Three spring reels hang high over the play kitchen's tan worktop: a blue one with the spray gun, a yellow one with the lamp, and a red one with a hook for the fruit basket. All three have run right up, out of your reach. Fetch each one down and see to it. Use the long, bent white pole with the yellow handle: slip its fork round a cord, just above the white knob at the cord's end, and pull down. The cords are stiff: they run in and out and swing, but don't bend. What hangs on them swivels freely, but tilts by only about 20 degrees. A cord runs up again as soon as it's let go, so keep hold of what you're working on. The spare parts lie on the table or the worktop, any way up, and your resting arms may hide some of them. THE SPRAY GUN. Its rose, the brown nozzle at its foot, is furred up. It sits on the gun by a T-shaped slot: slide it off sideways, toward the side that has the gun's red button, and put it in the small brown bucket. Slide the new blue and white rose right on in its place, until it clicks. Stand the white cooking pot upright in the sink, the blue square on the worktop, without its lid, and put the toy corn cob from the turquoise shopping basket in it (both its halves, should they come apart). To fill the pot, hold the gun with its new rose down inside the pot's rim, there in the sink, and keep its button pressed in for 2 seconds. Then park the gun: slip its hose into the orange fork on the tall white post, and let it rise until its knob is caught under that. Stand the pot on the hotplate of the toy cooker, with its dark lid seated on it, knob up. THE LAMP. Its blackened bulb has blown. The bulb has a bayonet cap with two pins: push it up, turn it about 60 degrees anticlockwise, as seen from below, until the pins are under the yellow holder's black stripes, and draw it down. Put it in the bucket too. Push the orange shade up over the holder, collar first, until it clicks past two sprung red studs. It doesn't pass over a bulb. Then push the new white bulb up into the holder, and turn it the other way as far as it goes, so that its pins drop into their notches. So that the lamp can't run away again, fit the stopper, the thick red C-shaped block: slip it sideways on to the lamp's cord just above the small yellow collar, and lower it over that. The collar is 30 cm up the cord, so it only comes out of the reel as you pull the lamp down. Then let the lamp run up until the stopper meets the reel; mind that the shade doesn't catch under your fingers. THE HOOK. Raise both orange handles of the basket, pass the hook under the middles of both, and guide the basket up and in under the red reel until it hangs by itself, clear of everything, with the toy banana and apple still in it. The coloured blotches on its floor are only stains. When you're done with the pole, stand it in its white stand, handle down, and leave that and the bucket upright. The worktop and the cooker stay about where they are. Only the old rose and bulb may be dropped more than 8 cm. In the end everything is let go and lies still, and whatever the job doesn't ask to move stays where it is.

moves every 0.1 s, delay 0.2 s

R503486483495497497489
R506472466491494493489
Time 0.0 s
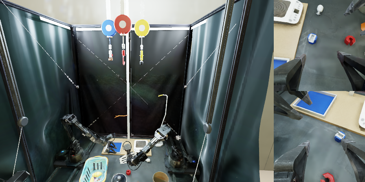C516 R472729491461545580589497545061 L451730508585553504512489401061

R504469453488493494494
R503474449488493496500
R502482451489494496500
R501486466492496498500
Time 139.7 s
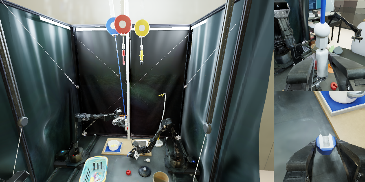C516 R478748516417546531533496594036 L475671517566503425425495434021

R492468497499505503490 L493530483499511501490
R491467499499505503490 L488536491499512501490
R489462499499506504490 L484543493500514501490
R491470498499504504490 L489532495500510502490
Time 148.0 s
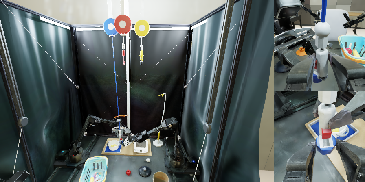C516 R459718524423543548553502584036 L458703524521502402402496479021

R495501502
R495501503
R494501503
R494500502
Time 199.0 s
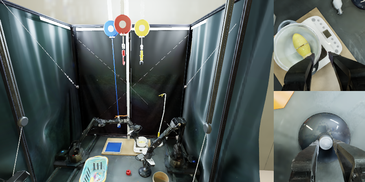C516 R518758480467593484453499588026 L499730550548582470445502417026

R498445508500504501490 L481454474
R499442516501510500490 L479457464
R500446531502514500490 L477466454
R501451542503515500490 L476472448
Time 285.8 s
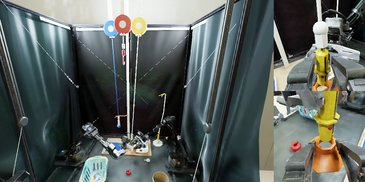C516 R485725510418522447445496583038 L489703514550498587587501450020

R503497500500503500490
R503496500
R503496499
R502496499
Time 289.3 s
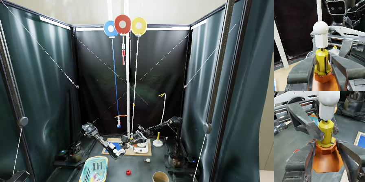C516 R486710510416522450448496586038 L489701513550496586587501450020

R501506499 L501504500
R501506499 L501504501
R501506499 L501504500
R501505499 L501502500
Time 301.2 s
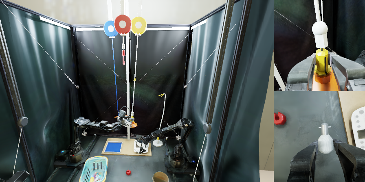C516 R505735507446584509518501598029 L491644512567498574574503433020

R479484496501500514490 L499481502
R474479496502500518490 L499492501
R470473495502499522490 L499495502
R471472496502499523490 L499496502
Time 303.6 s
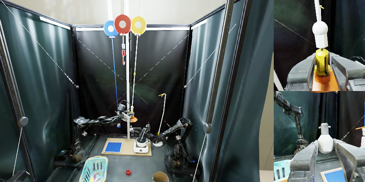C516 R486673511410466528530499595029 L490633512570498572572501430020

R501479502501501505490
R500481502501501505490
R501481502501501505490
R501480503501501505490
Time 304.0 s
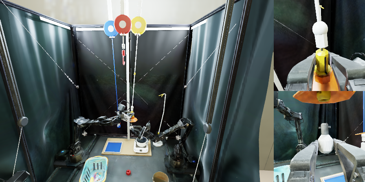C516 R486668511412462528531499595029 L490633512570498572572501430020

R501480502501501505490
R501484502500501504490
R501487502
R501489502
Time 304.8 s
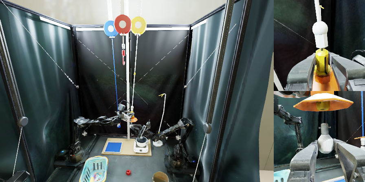C516 R486664512413459529532499595029 L490633512570498572572501430020

R500495501
R500498501
hold
hold
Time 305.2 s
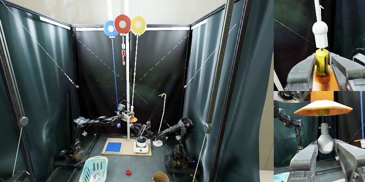C516 R486662512414458529532500595029 L490633512570498572572501430020

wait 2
R501497499500501500490
R502495498499503501490
R502495496
R502494492499501501490
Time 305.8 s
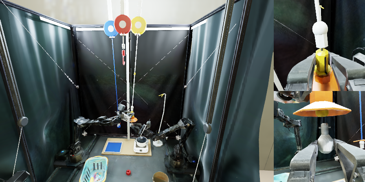C516 R486661513415457530534499594029 L490633512570498572572501430020

R502493493498501501490
R502495494
R500495494
R500494496
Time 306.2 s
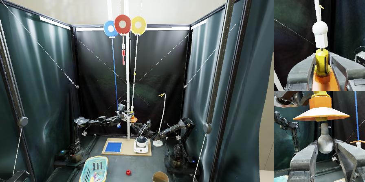C516 R487659512416457534537501593029 L490633512570498572572501430020

R499495496
R499494496
R500491495
R500491496
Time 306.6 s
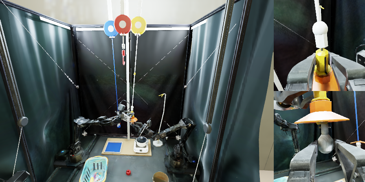C516 R487658512416457534537502593029 L490633512569498572572501431020

R501491496 L500501498
R501489497 L500501498
R501489498 L500501498
R500491498
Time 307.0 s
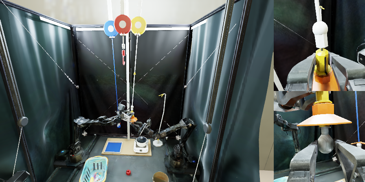C516 R487656511416458534537501593029 L490632513569498572572501431020

R500491498
R501492498
R501492498
R501491498
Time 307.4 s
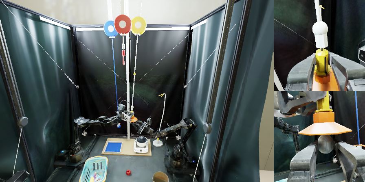C516 R487653511416457534537501593029 L490633513569498572572501431020

R501491498
R501492498
R501493498 L501502499
R501494498 L501502499
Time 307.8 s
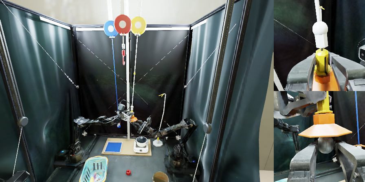C516 R487652511416458534537501593029 L490632513569497572572501431020

R501493498 L501502499
R501493498 L501502499
R501494498 L501502499
R501494498 L502502499
R501495499 L501502499
R501496499 L502504499
R501496499 L501503499
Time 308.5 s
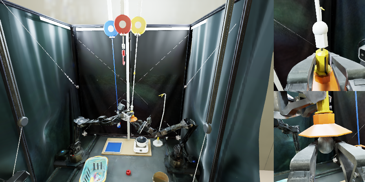C516 R487652511416458534537502593028 L490631513569497572572500430020

R501497499 L502504500
R501497499 L501504500
R501497499501495502490 L502505499500506501490
R501498499501489502490 L502504499500512501490
R501500501501485500490 L503506500500515501490
R502504504501485499490 L505511503499515502490
R503506505502485498490 L505512504499515503490
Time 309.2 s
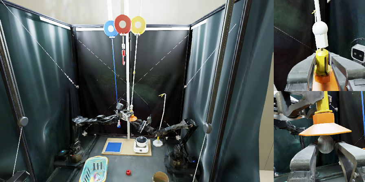C516 R486649509414455525527502596028 L490629511576495564564499423020

R503507504502485499490 L505513503499516503490
R503507504502485499490 L505513503500516503490
R502506504501485499490 L504512504500516503490
R500507505500485499490 L504512504501516503490
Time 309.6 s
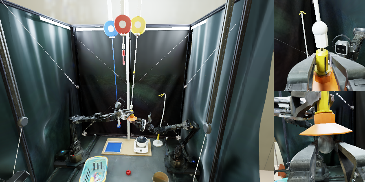C516 R487649509411455506506501600029 L490629510588495547547498412020

R499504506500485500490 L503510505501515503490
R499503506499485500490 L503510506501515503490
R499503506499485500490 L503509505500515502490
R499503507498491500490 L502509507500509502490
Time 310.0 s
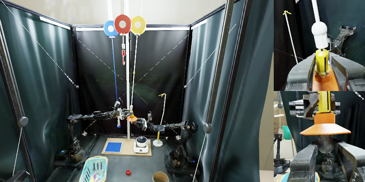C516 R487650508411456486485498599029 L490630509596496527527499404020

R498504505497496500490 L502509507499504501490
R497509503497499499490 L504510505
R496513504497500499490 L504510506
R497515504497501499490 L504511507499498502490
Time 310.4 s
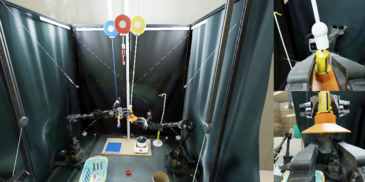C516 R488650509414456476475497597029 L490630509599495516516500401020

R496518504497501498490 L504510508499498502490
R496520504496501497490 L504509507
R496521504496501497490 L504509507
R496522504496501497490 L503507507
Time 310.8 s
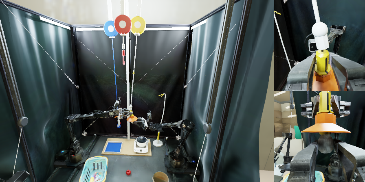C516 R488650509414454475474496597029 L490631509599496516516499401020

R495521504495505496490 L503506507
R495519504495509496490 L502504507
R495517503495507495490 L502502505
R496516501496503495490 L501501503
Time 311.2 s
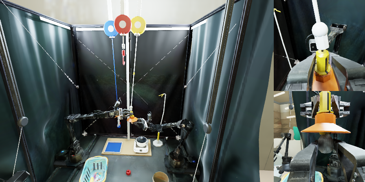C516 R488652509415453478477495597029 L490632510599497517517499401020

R497516502496502495490 L501502502
R497515502496501496490 L501501502
R496516501496501496490 L500501502
R496515501497501496490
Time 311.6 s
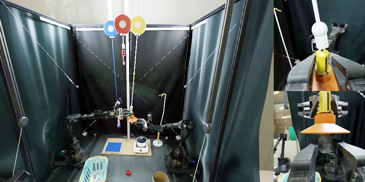C516 R488652510413453482481497598029 L490633510599497517517499401020

R496513500498500496490
R497511501498500497490 L499498501
R497510500499500497490 L500498500
R497507500 L499496500
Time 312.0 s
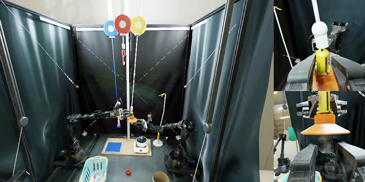C516 R488654510413454483482499598029 L491634511598498517517499402020

R498504500 L499496499
R499503500 L499496499
R499503500 L498495499
R499503500 L499496499
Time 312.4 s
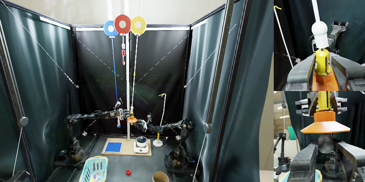C516 R487655510412455484482500598029 L491634511598498518518499402020

L499496499
L499496499
L499496499
L499496499
L499496499
L499497499
L499497499
L499496500
L499497500
L499497499
L499497499
R500499500 L499497500
R500496500 L500498500
R500496500 L499497499
R499498500 L499498500
R499499500500500500520
R499499500500500500520
R500499500500500500517
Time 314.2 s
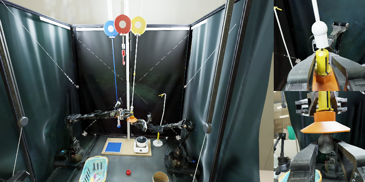C516 R487655510412455484482500598029 L491634511598498518518499402020

R502495505 L502507498
R502495506 L503509498
R502495506 L503508498
R502495505 L503509498
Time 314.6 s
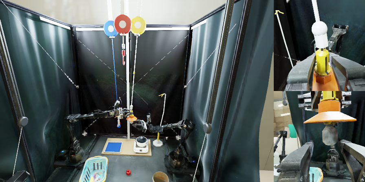C516 R487656508411457482481499598047 L490631512598496518518499402020

R502495504 L502507499
R501497502 L502507499
R501497500 L502506499
R500498500 L502504499
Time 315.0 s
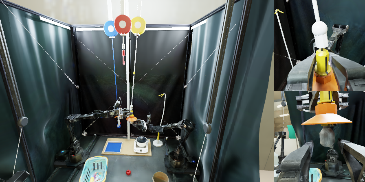C516 R487655510411456484482500598047 L490632511598496518518499402020

R500498500 L502503499
L501502499
hold
hold
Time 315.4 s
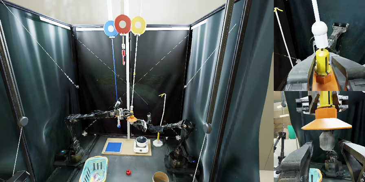C516 R487655510412456484482500598047 L491633511598497518518499402020

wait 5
R511501502
R522503505
R530507507
R531511508
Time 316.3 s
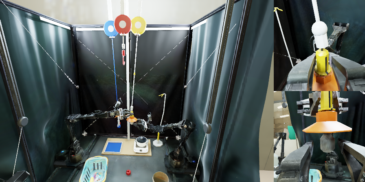C516 R489654510412455483482499598047 L491633511598498518518499402020

R532519502500500495510
R532527496500501491510
R530530493501502489506
R522536489500502488500
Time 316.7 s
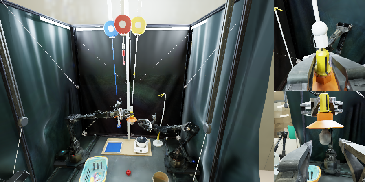C516 R500656511411457484483499598054 L491633511598498518518499402020

R515541485500503488500
R510545481500502488500
R505546478500501487500
R502546477500501487500
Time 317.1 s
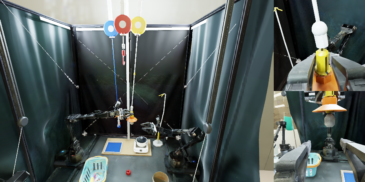C516 R508666507407467487486499599057 L491633511598498518518499402020

R501547476500502487500
R499547477499502488500
R497547477499502488500
R497544480499501488500
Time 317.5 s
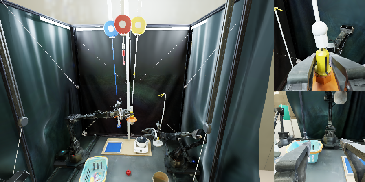C516 R509679500403479489489498599057 L491633511598498518518499402020

R496545480498501487500
R496547480499502487500
R497536484498501490500
R497537485498501489500
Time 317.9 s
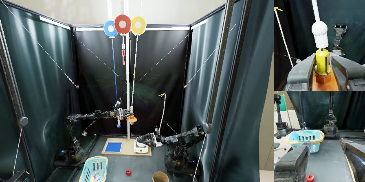C516 R508691493401489492492497600057 L491633511598498518518499402020

R496542487499502488500
R497538484500500489500
R497539484500501490500
R496542485501502489500
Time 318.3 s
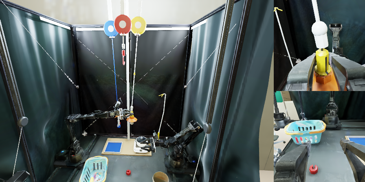C516 R505701488400498494494499600057 L491633511598498518518499402020

R496546481501501488500
R495546482501501488500
R493543484502502489500
R492543484503502490500
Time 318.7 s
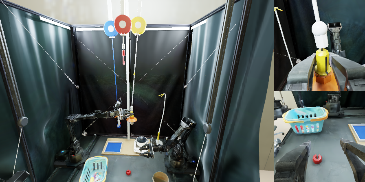C516 R503714483401510496496500600057 L491633511598498518518499402020

R495529488502500494500
R495529490502500493500
R494534491502501492500
R493539489502501491500
